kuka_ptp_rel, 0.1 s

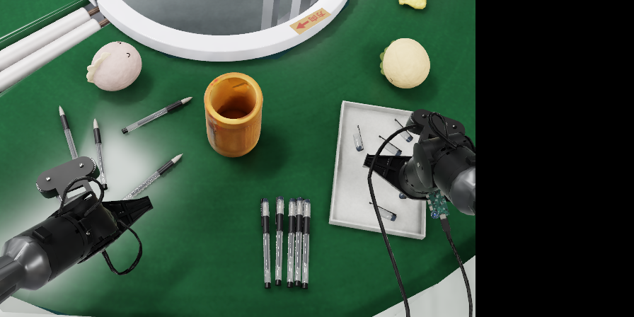R joints 2 105 -60 -10 35 34, 371 -300 39, 26 -11 -96, 39 92 0, 25. L joints -35 93 -49 27 43 -79, 289 189 62, 34 16 -93, -45 89 -1, 20. Camera 7 -9 850, 45 -1 -89, 0 -100 2

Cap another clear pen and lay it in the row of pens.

R: PTP_REL {A1 -0.02, A2 -0.10, A3 0.23, A4 -0.01, A5 -0.27, A6 0.00}
R: GRIP(26.5)
L: PTP_REL {A1 1.81, A2 -0.32, A3 0.42, A4 0.00, A5 -0.47, A6 0.86}
L: GRIP(20.2)
